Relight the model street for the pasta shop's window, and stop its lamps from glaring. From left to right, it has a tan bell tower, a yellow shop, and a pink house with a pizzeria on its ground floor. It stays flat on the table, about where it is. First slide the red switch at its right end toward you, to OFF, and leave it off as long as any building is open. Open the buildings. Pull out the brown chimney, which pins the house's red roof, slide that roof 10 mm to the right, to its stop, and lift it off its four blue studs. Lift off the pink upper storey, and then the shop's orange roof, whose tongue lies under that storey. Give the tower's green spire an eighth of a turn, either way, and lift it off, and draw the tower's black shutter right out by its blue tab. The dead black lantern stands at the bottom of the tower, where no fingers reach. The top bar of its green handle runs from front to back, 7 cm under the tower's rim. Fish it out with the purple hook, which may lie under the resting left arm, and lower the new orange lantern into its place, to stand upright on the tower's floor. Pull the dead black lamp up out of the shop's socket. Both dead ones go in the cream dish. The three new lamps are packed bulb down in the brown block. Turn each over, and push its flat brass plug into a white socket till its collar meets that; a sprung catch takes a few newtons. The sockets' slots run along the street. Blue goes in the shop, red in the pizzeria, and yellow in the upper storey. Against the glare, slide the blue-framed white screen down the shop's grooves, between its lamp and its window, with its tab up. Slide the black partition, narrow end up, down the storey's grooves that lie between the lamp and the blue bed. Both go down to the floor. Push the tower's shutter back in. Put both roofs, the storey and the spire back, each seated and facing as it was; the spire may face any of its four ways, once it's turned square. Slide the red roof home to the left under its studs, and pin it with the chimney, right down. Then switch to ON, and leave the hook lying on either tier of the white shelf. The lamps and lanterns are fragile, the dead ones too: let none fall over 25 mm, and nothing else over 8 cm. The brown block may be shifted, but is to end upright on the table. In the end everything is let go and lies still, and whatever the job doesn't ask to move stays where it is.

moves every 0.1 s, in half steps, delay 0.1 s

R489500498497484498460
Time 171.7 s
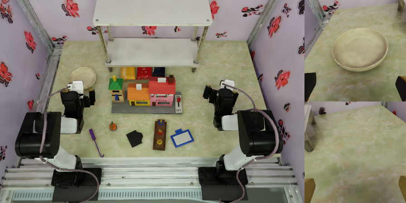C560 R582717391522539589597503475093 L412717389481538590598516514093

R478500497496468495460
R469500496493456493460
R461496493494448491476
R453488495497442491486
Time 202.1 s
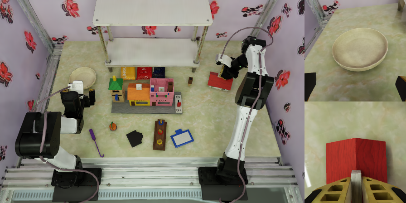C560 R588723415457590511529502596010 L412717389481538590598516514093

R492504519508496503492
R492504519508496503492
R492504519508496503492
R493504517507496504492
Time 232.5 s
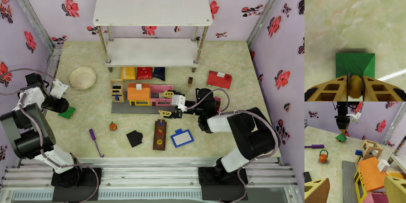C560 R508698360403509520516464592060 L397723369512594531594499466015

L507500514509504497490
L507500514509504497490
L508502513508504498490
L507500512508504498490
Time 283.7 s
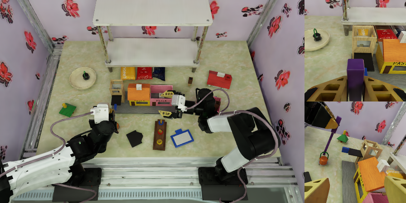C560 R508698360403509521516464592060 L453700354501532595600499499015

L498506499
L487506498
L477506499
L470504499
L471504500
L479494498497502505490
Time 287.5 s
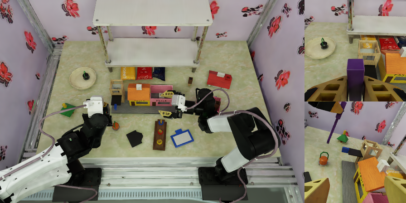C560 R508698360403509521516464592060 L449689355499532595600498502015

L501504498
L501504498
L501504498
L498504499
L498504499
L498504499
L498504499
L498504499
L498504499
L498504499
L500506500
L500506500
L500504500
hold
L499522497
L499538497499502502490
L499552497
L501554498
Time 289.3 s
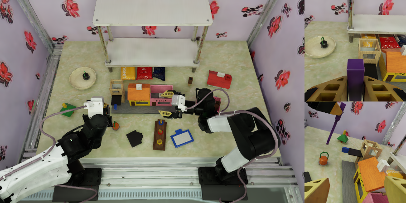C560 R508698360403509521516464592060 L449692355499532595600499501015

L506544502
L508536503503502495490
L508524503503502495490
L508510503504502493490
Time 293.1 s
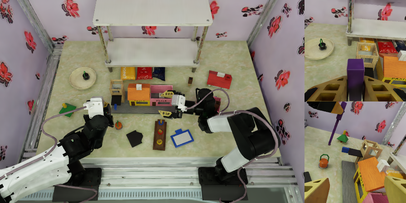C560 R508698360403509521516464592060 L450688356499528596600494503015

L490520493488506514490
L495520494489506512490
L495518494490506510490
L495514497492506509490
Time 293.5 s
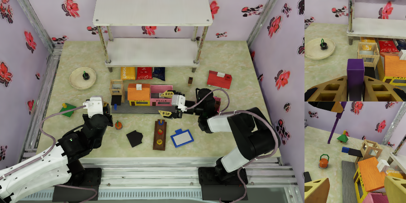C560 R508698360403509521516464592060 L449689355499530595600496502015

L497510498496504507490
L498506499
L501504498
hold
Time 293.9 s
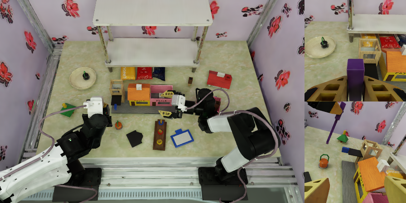C560 R508698360403509521516464592060 L449690355499532595600499501015

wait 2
L508494496506498499490
L518484491511498498490
L518488491513496499490
L513494495514492497490
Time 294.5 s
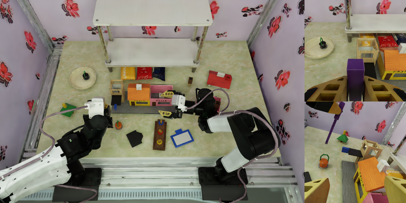C560 R508698360403509521516464592060 L450689354501532595600501498015

L506498499516488494490
L504504501513488495490
L500510500509490497490
L497506501508492496490
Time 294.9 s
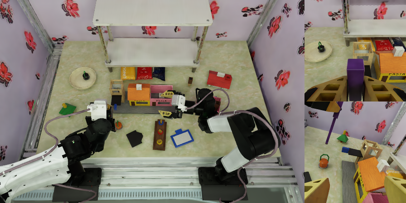C560 R508698360403509521516464592060 L452688353501527596600501499015

L497504501506492495490
L497508501505494496490
L497508501505494496490
L497508501502494497490
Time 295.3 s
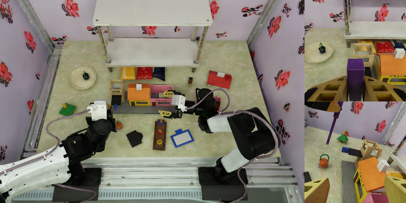C560 R508698360403509521516464592060 L452688353499525597600500501015

L500504500
hold
hold
hold
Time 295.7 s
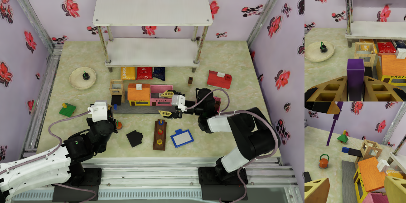C560 R508698360403509521516464592060 L452689353497524597600499503015

hold
hold
L501516498
L501534496500498500490
L501548496
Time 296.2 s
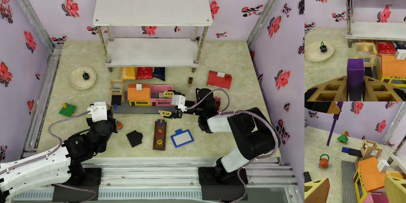C560 R508698360403509521516464592060 L452690353497524597600498503015

L499552497
L500542500
L500534500
L502522501
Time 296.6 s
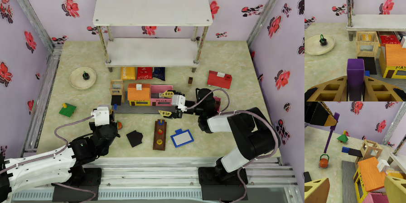C560 R508698360403509521516464592060 L452699353496525597600501504015

L502508501
hold
L509498501
L514502500
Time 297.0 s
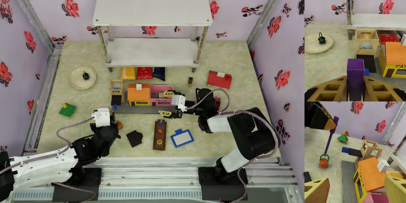C560 R508698360403509521516464592060 L453700353496524597600499504015

L519502501
L515496503
L517488504
L519482503503498495490
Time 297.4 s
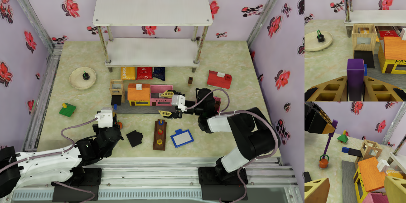C560 R508698360403509521516464592060 L454703352496526597600502504015

L525480505503498495490
L525482505503498495490
L518482505503498495490
L511482505502498494490
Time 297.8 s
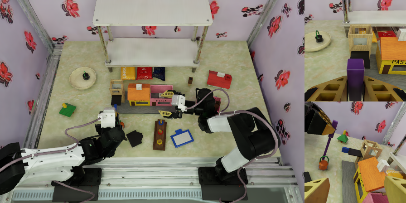C560 R508698360403509521516464592060 L457703353495525597600502504015

L508482506502498494490
L507484504
L507486504
L505488503
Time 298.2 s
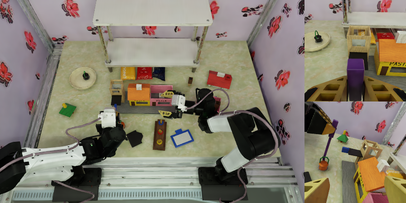C560 R508698360403509521516464592060 L457702353495525597600500505015

L503490502
hold
hold
L497504501
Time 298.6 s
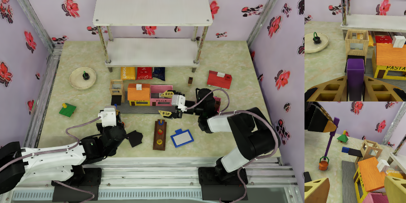C560 R508698360403509521516464592060 L458700353496524597600498505015

L498504499
hold
hold
hold
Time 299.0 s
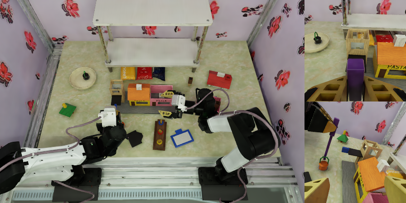C560 R508698360403509521516464592060 L458700353495524597600499505015

hold
L490500500
L478500500
L468500500
L462504499
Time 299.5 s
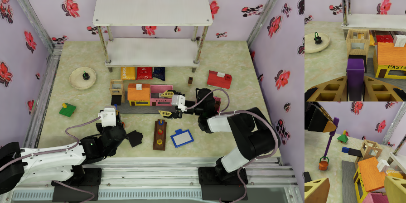C560 R508698360403509521516464592060 L458700353495524597600499505015

L466506496497502508490
L475502495495506511490
L483490496493508510490
L489478498494506508490
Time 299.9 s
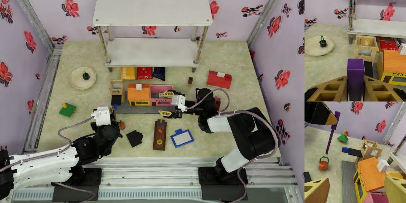C560 R508698360403509521516464592060 L453696353493522597600496508015

L496466499494506508490
L500458500496506507490
L498474499496506507490
L498492499494506505490
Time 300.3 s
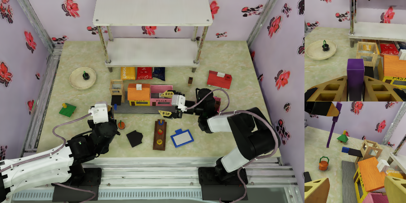C560 R508698360403509521516464592060 L452690353493522597600497507015

L498506499494506505490
L500506500495506504490
L502502501497506501490
hold
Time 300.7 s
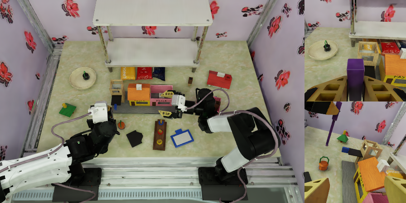C560 R508698360403509521516464592060 L451690353493524597600500507015

hold
hold
hold
hold
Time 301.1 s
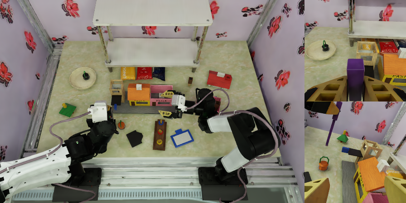C560 R508698360403509521516464592060 L452690353495525597600499505015

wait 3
L506500502
L512500503501502498490
L517500504
L522496503501504498490
L528494505502506497490
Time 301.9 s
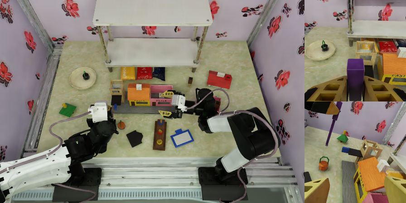C560 R508698360403509521516464592060 L452690353496525597600500504015

L527492506502506497490
L524488504504506493490
L521486502504504493490
L518486502504504493490
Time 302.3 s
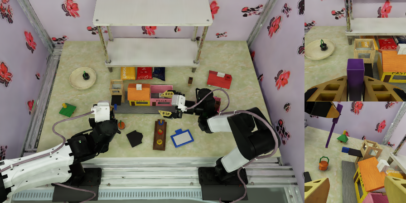C560 R508698360403509521516464592060 L453691353496526596600503503015

L516486501504502493490
L516488501504502493490
L514488500503502495490
L509490501
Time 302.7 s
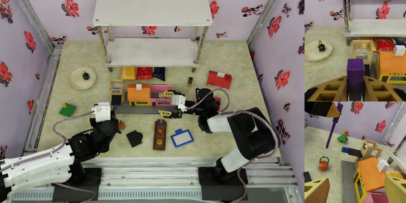C560 R508698360403509521516464592060 L455691354498525597600501502015

L503492499
hold
hold
L497502501
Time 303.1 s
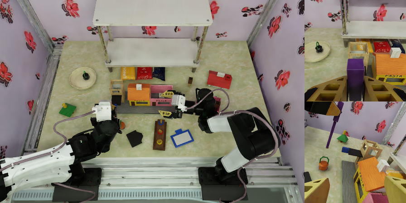C560 R508698360403509521516464592060 L456690354499524597600499501015

L497502501
L497502501
L496500499
hold
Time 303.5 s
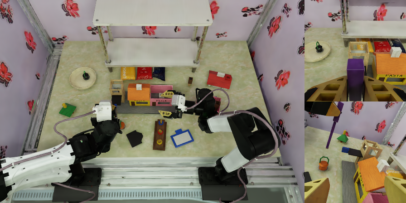C560 R508698360403509521516464592060 L456690354499524597600500501015

hold
hold
hold
L498518499
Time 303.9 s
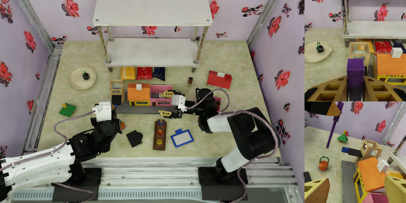C560 R508698360403509521516464592060 L456690354498524597600500502015

L498534499
L499548497
L498562496
L497560498
L497554498
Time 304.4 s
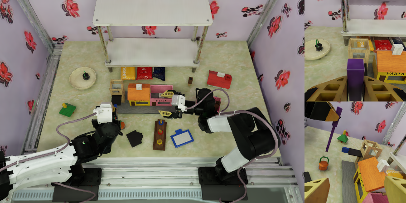C560 R508698360403509521516464592060 L456694354498524597600500502015

L496538499
L497526498
L495518497
L502520497
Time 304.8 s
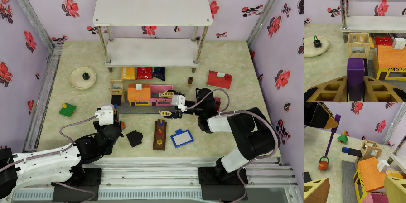C560 R508698360403509521516464592060 L456698354498524597600500502015

L509522497
L512522496
L508516498
L507506500
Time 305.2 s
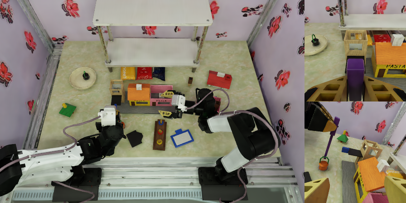C560 R508698360403509521516464592060 L458700353499524597600501501015

L512502501
L516500501
L519498501
L511496502
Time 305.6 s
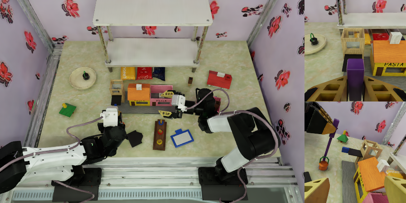C560 R508698360403509521516464592060 L460701353499525597600502501015

L506498502
hold
hold
hold
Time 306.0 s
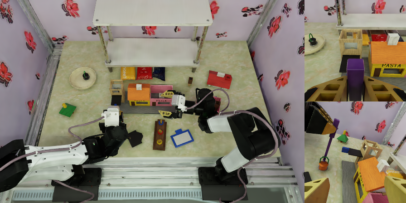C560 R508698360403509521516464592060 L461700353498524597600501501015

hold
hold
hold
hold
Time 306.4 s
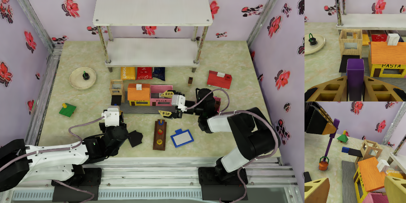C560 R508698360403509521516464592060 L461700353498524597600500502015

hold
L500488500
L498478499
L498466499
L492464497
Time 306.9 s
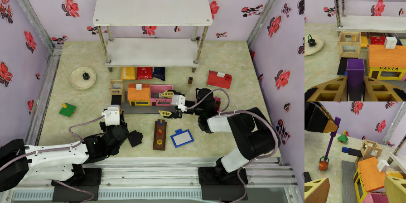C560 R508698360403509521516464592060 L462698354499523597600498502015

L489450495497500505490
L487438494496500509490
L482414490498502511490
L477398487499502512490
